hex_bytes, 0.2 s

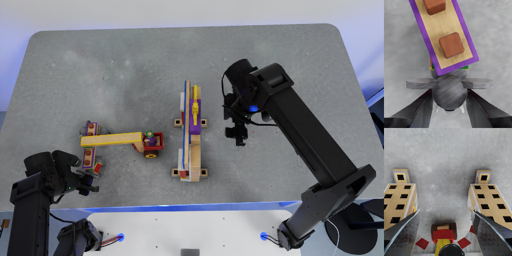R 99 650 297, -26 97 0, -1 0 -100, 52. L -349 793 171, 12 94 33, 96 -3 -29, 34. Camera 847, 0 91 41, 100 0 0

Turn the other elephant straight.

8008008008008008006A980B7AE80375A7E99D1FF2
